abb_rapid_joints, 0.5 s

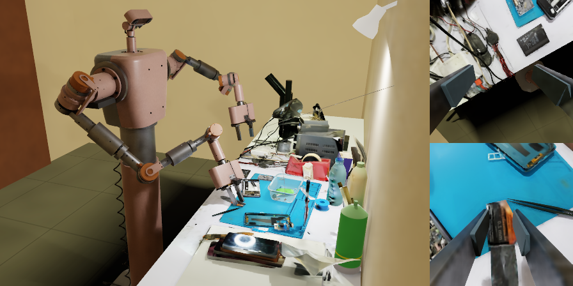R joints 138 -99 -140 -72 -5 101 73, 515 -108 19, 52 -28 -81, -48 -88 0, 29. L joints -137 -44 161 -129 -48 87 -46, 424 319 147, 22 -13 -97, -50 -87 0, 78. Camera 890 -1413 762, -32 88 -34, 94 34 0
T_ROB_R: MoveAbsJ [137.7,-99.3,-139.6,-72.0,-5.5,101.3,72.9], vmax, fine, tool0;
T_ROB_R: g_MoveTo 29.5;
T_ROB_L: MoveAbsJ [-137.1,-44.1,161.0,-129.1,-48.2,86.8,-45.9], vmax, fine, tool0;
T_ROB_L: g_MoveTo 77.7;

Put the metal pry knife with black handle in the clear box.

T_ROB_R: MoveAbsJ [142.6,-100.3,-136.8,-77.0,-4.2,109.9,69.0], vmax, fine, tool0;
T_ROB_R: g_MoveTo 8.0;
T_ROB_L: g_MoveTo 78.0;
